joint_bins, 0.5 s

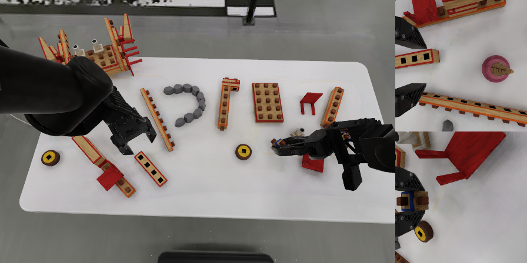R joints -86 -53 115 -92 86 -27 -8, 460 -169 45, 21 52 -83, -62 72 30, 31. L joints 54 161 7 -95 -157 17 23, 441 261 88, -1 -1 -100, 59 -81 0, 59. Camera 213 86 740, 39 1 -92, 2 -100 0

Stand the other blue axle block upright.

133 124 122 130 96 123 137 0 158 137 155 169 120 139 146 130
